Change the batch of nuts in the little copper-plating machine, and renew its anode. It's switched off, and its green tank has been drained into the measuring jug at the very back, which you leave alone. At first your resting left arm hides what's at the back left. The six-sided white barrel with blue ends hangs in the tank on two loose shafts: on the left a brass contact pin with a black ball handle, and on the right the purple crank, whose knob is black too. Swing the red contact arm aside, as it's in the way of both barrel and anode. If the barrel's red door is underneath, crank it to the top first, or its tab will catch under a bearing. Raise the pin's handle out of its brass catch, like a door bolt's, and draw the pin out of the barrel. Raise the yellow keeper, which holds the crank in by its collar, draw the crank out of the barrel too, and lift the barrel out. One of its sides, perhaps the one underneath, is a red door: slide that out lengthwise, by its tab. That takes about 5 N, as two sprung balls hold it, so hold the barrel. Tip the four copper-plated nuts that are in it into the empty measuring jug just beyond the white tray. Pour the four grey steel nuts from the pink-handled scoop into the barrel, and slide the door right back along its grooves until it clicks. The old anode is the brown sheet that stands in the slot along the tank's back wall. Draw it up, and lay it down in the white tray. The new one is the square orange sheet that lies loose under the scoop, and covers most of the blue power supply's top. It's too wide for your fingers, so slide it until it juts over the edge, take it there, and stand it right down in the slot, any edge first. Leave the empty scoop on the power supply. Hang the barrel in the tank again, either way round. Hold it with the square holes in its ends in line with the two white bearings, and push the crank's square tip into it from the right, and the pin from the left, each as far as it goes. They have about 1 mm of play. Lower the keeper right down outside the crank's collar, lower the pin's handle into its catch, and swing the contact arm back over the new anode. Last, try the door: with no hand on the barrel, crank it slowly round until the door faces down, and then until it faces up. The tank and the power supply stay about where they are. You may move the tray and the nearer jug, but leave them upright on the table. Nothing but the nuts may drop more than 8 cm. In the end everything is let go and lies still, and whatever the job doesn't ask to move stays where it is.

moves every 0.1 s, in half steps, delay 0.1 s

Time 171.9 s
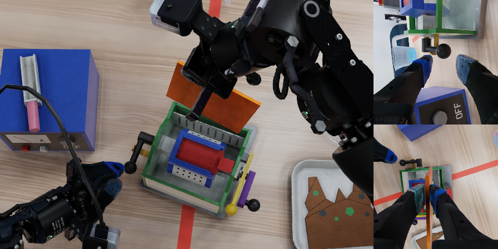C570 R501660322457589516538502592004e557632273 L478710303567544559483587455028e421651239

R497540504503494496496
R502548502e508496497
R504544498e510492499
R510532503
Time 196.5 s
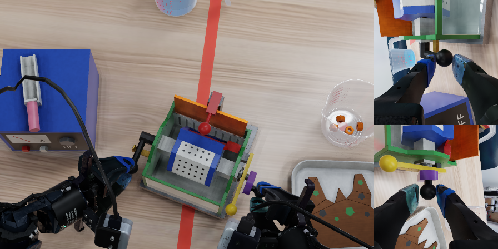C570 R525703291467556576524427564019e573644223 L481713306566547559480587454020e424653241

R492520487 L514498496
R495516495 L514498496
R496516498 L514498496
R496514498 L514498496
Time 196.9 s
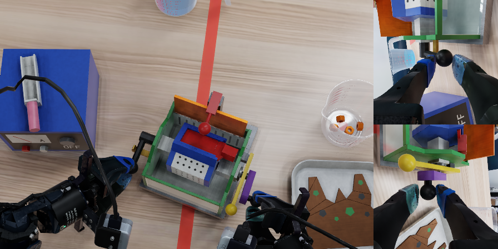C570 R524707289467558574524429566019e572646223 L481713306566547559480587454020e424653241

R498512498 L514498496
R498512500 L514500496
R498514500 L514498496
R498510502 L514498496
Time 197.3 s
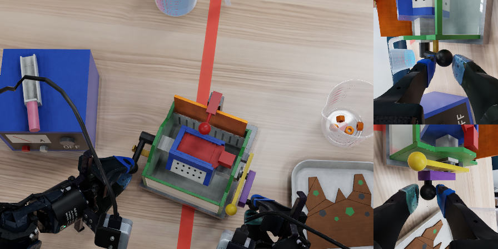C570 R524710288467558574524429566019e571647223 L481713306566547559480587454020e424653241

L514498496
L514498496
L514498496
L514498496
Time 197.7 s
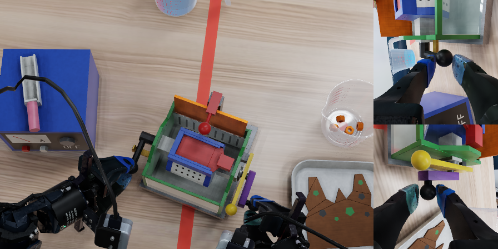C570 R524710289467558574524429566019e570647223 L481713306566547559480587454020e424653241

L514498496
L514498496
L514498496
L514500496
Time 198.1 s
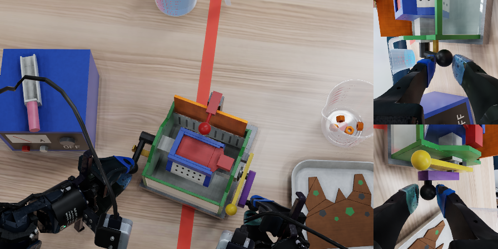C570 R524710289467558574524429566019e570647223 L481713306566547559480587454020e424653241

L514498496
L514498496
L514498496
L514500496
L514498496
R500498500502500500511 L512500497500502496511
R500498500502500500511 L510500497500502498511
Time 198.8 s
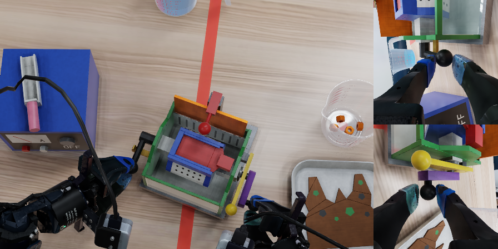C570 R524710289467558575524429566023e571647223 L482713305568546557480587454024e424653241

R510488483500500500507 L489480493500498500506
R518478466498502500500 L469460490
R534458462 L459454481
R545444472 L455458479
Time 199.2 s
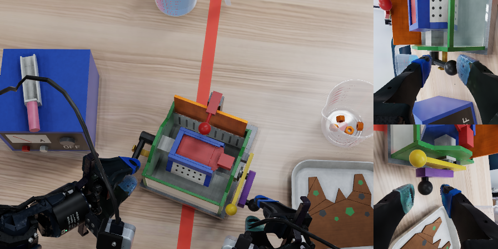C570 R526705285466557575525429566029e574643221 L482706302569545557481587454030e421650239

R542450485 L466478488
R531468488 L477496497
R521480489 L484502504
R515484492 L487502506
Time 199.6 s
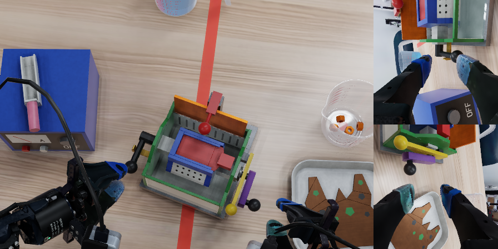C570 R532697284466557575525429566029e580634220 L479703300569545556481587454030e417647237

R513488494 L487500506
R513490494 L487500506
R513490494 L491500505
R511490493 L496500502
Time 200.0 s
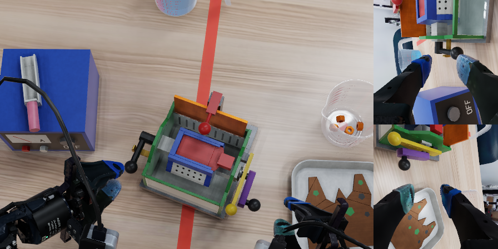C570 R533694284466557575525429566029e582631220 L478703300568546557480586454030e417646237

R511492493
R507496495
R505500495
R502502496
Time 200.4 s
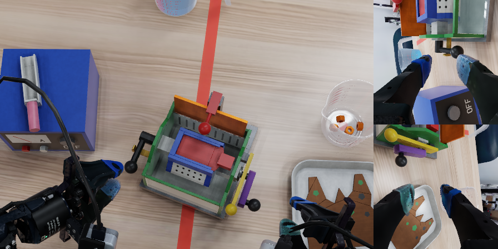C570 R535693283467557575524428565029e582629220 L478703301568546557480587454030e417646237

R503504494
R503502496
R503504494
R502502496
hold
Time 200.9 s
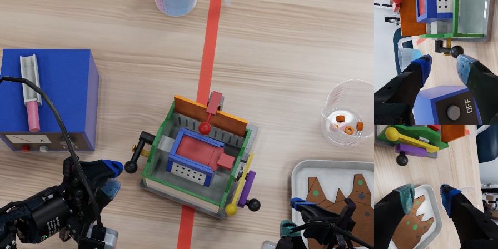C570 R535693283467558575524429566029e583629220 L478703301568546557480586454030e417646237

hold
hold
hold
hold
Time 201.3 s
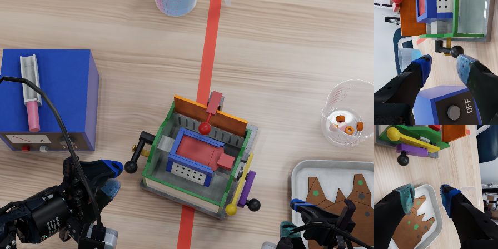C570 R535693283467558575524429566029e583629220 L478703301568546557480586454030e417646237

hold
hold
hold
hold
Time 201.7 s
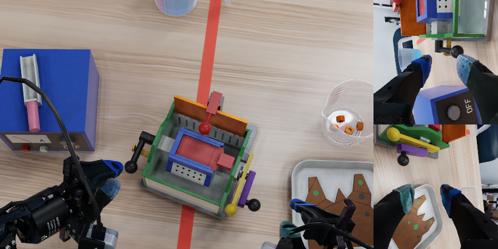C570 R535693283467558575524429566029e583629220 L478703301568546557480586454030e417646237

hold
hold
hold
hold
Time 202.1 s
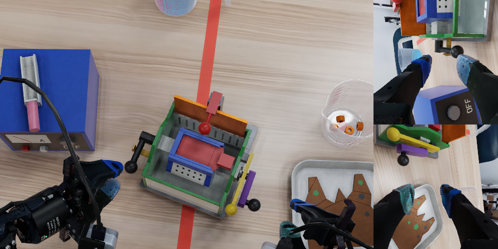C570 R535693283467558575524429566029e583629220 L478703301568546557480586454030e417646237

done
